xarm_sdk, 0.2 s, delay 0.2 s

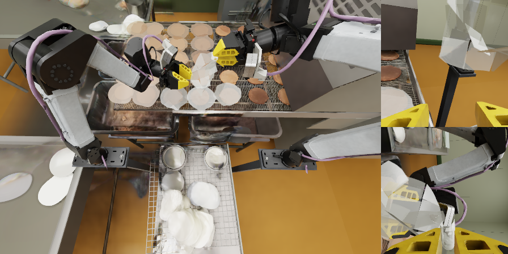R 241 -58 651, -19 97 -18, 3 19 98, 8. L 253 26 538, -39 -92 2, -89 38 24, 35. Camera -78 11 926, 36 1 -93, 1 -100 0
right.set_servo_cartesian([240.6, -58.0, 651.2, 100.4, -3.7, -169.6])
right.set_gripper_position(74)
left.set_servo_cartesian([253.4, 25.6, 537.5, 84.8, -76.0, -17.9])
left.set_gripper_position(319)

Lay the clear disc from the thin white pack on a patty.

right.set_servo_cartesian([272.2, -73.6, 626.3, 112.2, -6.9, -186.6])
right.set_gripper_position(0)
left.set_servo_cartesian([249.0, 28.4, 542.1, 98.8, -85.0, -16.8])
left.set_gripper_position(321)
